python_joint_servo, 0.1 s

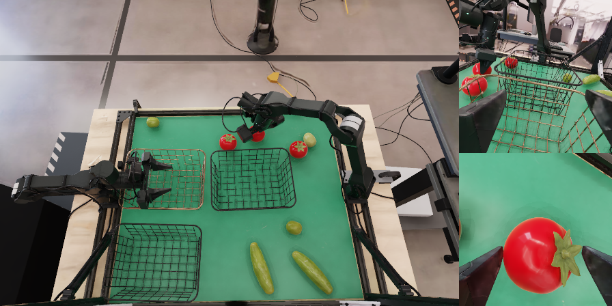R joints -33 121 92 -53 5 27, 247 -102 47, 15 9 -98, 50 -87 0, 79. L joints 3 5 0 0 0 -9, 13 216 164, 5 -100 -7, -98 -6 17, 80. Camera -309 12 1033, 43 0 -90, -2 -100 -1
right.servo_j([-0.579, 2.112, 1.609, -0.924, 0.084, 0.476])
right.gripper.move(0.079)
left.servo_j([0.048, 0.094, 0.003, -0.004, 0.000, -0.161])
left.gripper.move(0.080)

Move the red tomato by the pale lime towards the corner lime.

right.servo_j([-0.580, 2.083, 1.679, -1.023, 0.082, 0.468])
right.gripper.move(0.080)
